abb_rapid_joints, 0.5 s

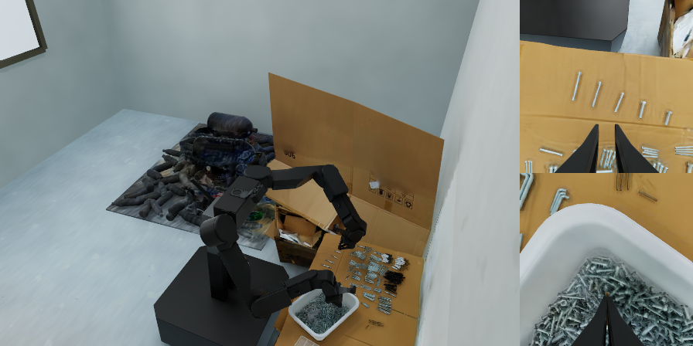R joints -37 10 44 -82 -24 -31 81, 530 -67 55, 42 8 -91, 18 -98 0, 1. L joints 89 -32 -118 73 -57 -39 81, 449 243 106, -47 -4 -88, -9 100 0, 15. Camera 663 -1256 1546, -34 76 -56, 91 41 0
T_ROB_R: MoveAbsJ [-37.3,9.6,43.6,-81.9,-24.0,-30.6,80.6], vmax, fine, tool0;
T_ROB_R: g_MoveTo 0.9;
T_ROB_L: MoveAbsJ [89.0,-31.9,-118.3,73.4,-57.3,-38.6,81.4], vmax, fine, tool0;
T_ROB_L: g_MoveTo 15.3;

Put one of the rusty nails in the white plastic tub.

T_ROB_R: MoveAbsJ [-36.8,10.6,45.2,-82.1,-25.1,-32.0,79.8], vmax, fine, tool0;
T_ROB_R: g_MoveTo 0.0;
T_ROB_L: g_MoveTo 15.9;
